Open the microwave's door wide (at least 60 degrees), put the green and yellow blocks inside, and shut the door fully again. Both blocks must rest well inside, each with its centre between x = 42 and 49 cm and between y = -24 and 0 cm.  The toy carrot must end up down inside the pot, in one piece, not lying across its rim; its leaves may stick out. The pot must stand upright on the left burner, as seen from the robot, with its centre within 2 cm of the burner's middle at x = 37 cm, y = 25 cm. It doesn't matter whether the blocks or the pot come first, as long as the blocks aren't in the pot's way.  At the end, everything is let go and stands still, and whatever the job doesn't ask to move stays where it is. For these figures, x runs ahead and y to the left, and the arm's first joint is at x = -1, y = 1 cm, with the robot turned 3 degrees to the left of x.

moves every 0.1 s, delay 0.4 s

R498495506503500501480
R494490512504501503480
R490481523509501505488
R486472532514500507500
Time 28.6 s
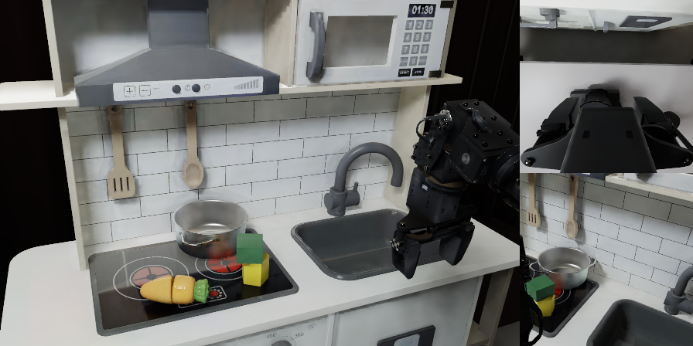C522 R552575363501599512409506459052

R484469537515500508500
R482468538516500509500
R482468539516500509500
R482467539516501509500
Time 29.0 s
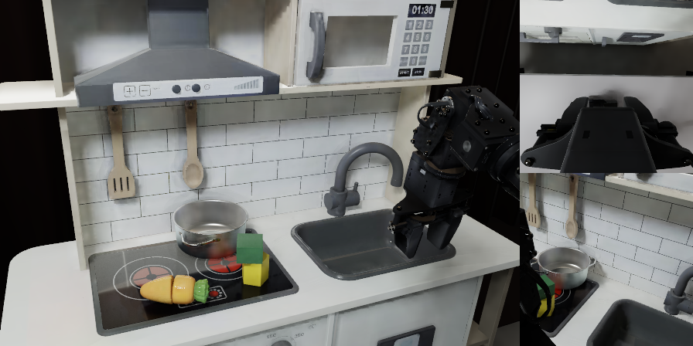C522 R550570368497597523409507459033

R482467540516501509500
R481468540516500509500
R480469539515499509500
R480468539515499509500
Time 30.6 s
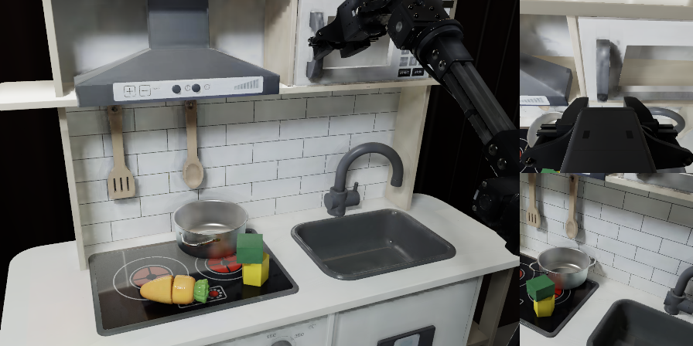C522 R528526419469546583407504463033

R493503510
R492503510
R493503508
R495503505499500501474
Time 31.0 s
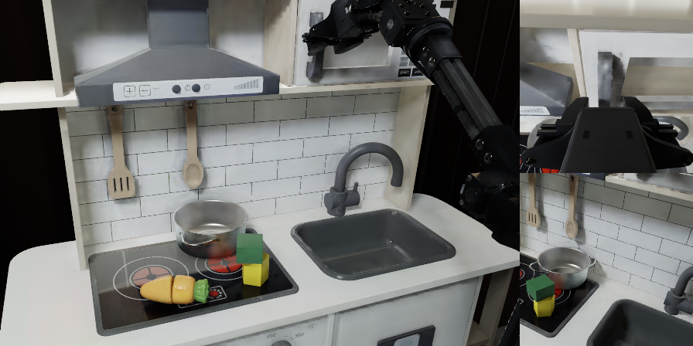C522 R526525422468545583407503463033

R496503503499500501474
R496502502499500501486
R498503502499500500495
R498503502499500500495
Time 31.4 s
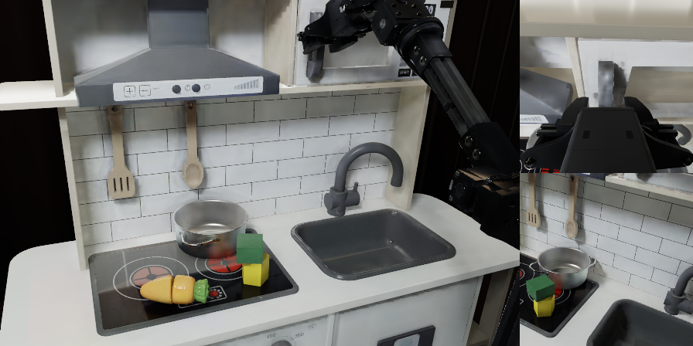C522 R525525424468545583407503462027

R498503502498500500495
R498502502
R497502502
R497502502
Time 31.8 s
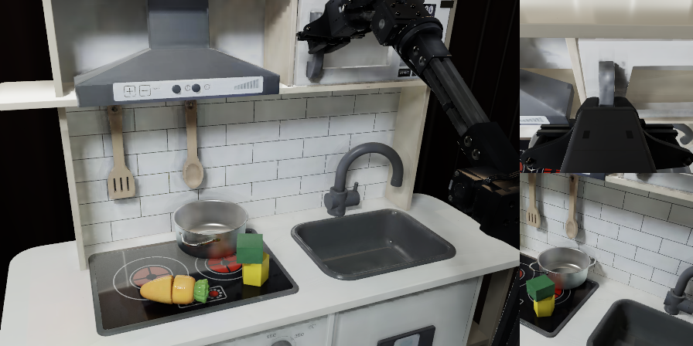C522 R524525424467545583407502463013

R498502502
R497502503
R497502503
R498502502
R497502502
R497502502
R498502502
R498502502
R497502502
R497502502
R498502502
R498502502
R497502502
R497502502
R498502502
R498502502
R497502502
R497502503
R498502502
R497502502
R497502503
R498502502
R503502494
R508503486
R516503478
R521502470
R518502475
R521502476
R525503475
R524502477
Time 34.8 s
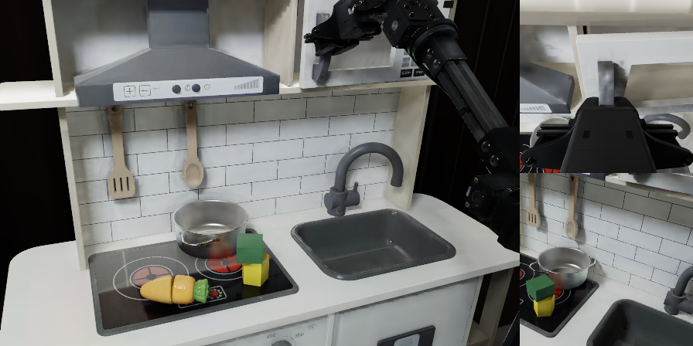C522 R527525419467545583408502462014

R526502478
R530503477
R527502480498503501490
R524502485499504501490
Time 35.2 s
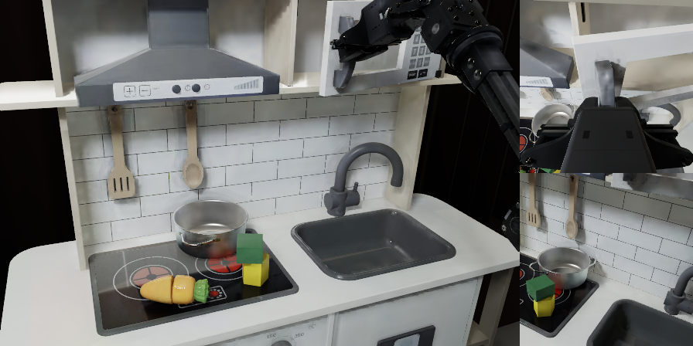C522 R534526410465544583409503460015

R522502487499503501490
R518502491498504501514
R511502497498504501513
R505502500499503501510
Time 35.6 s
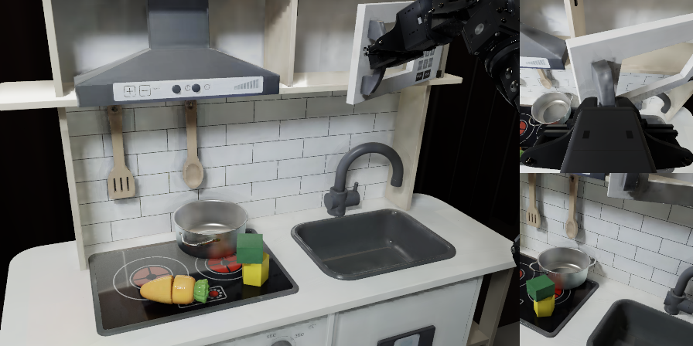C522 R542526403464544582409503458016

R501504502
R501504501
R501503501
R499503492
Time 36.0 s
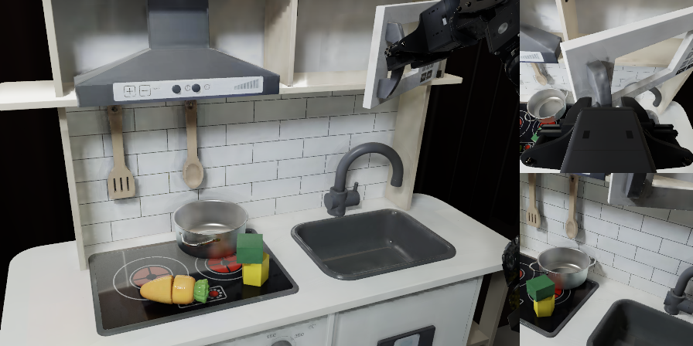C522 R548526400466544583408504461027

R498503483
R490502479
R484502480
R471502486498500500500
R462502490497500500500
R464502494498496500500
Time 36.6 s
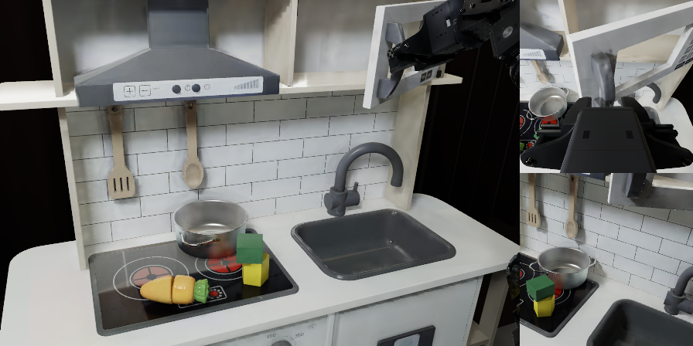C522 R548526396469544584407503463028

R464501499499496500500
R464502505498500500500
R462503517497499500500
R466502527497499499500
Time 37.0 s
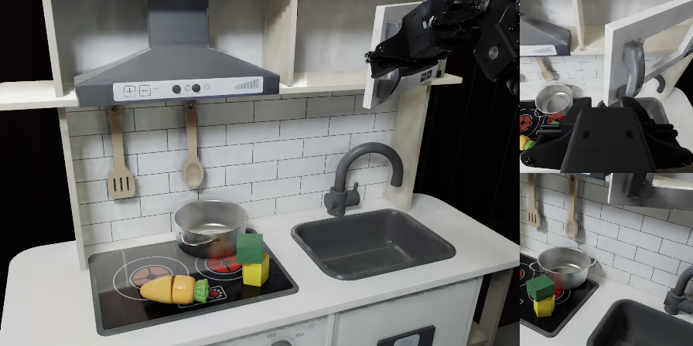C522 R540526390473546584405502468028

R481503521497500499500
R486503520497501500500
R487501524
R497502518498503500500
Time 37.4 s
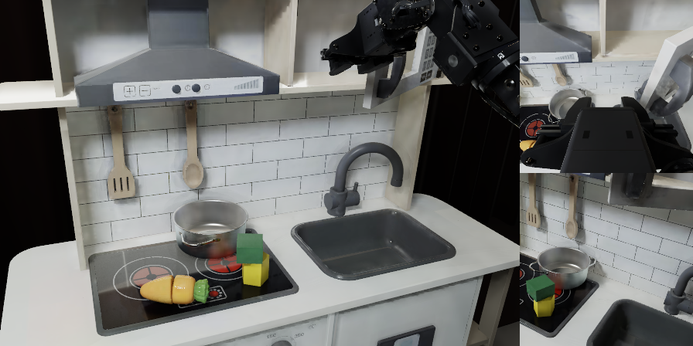C522 R529526393473546584405502468028

R508504509497504500500
R522501495498505501500
R531501488498505501500
R526500489499504500500
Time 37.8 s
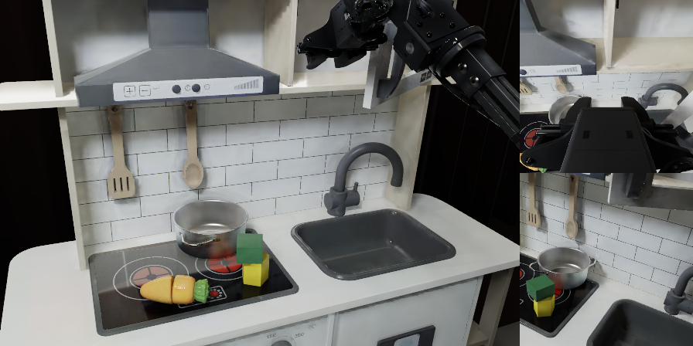C522 R524526400474548584405503469028

R528501490499506500500
R532505488497507499500
R526504492497507499500
R526504494497507500500
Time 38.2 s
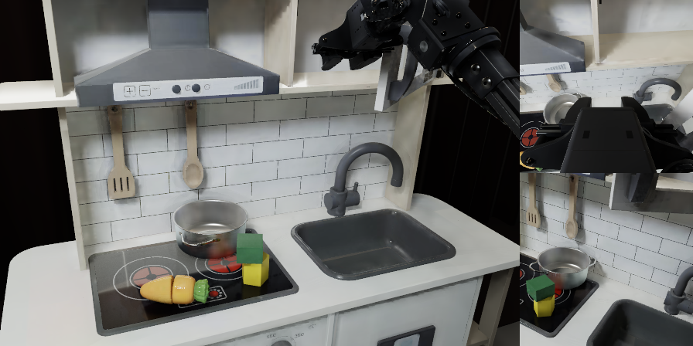C522 R530526398476548584404500473028

R528506492496507500500
R534506491496509500500
R533505492497509500500
R531505494497508501500
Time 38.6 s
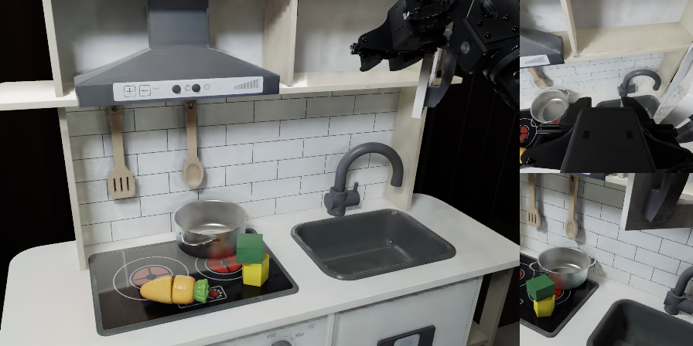C522 R540525394482549585402501479028

R529505495497507501500
R520504497497506501500
R517504499497506501500
R514505500497503501500
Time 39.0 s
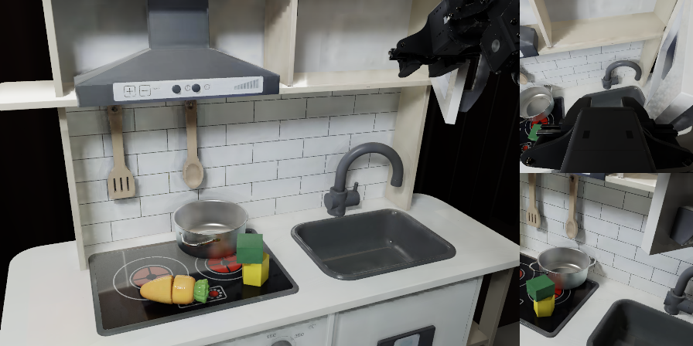C522 R552526390490551586401502487028

R515504499497504501500
R513504500497504501500
R510503500498503501500
R509503501498502502500
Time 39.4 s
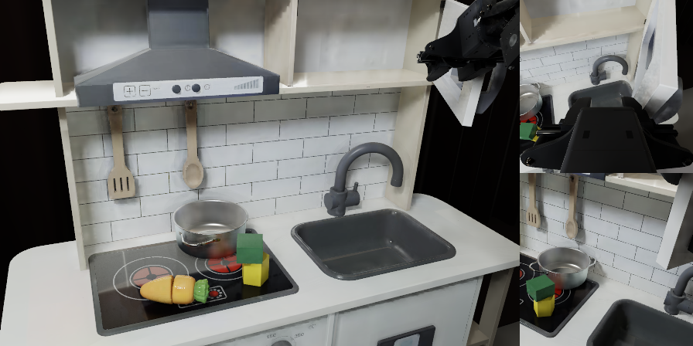C522 R559527389495552585400502492028

R509503501498502502500
R510503500498503501500
R509503500498502501500
R505503502
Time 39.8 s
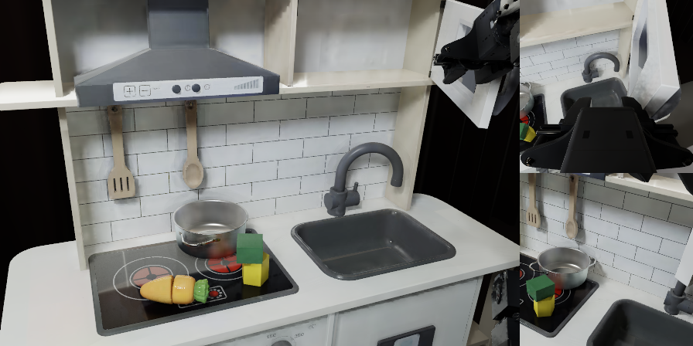C522 R563527388498553585400503496028

R503503502
R501502502
R501502502
R501502502
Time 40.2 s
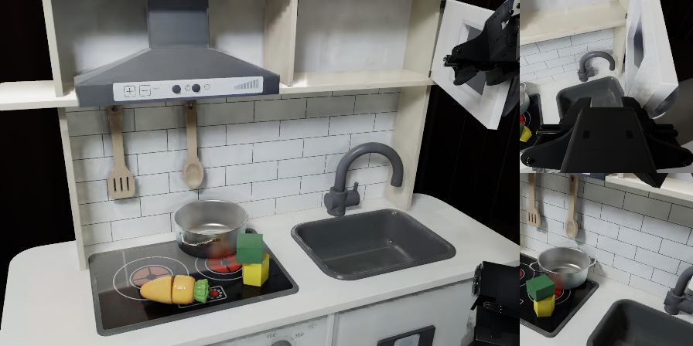C522 R566527388500554584400503498028

R500502502
R500502502
R501502502
R501502502
R500502502
R500502502
R501502502
R501502502
R500502502
R500502502
R500502502
R501502502
R501502502
hold
R491501501
R482501502
R470507502
R463512503500497500500
R470510501499494500500
R472514501500494499524
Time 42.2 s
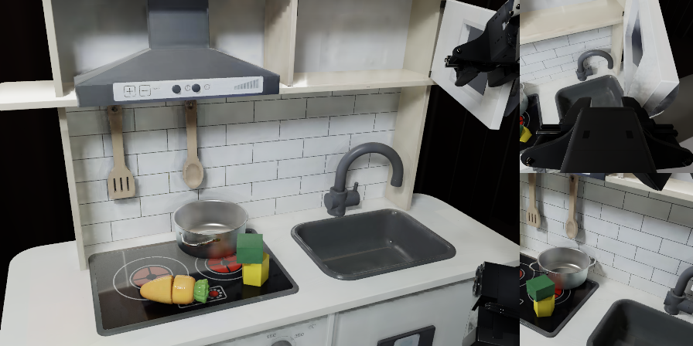C522 R565528388502555583400502500028

R474522501500499500524
R466526501499496500514
R466525500499495499500
R467525500499496499500
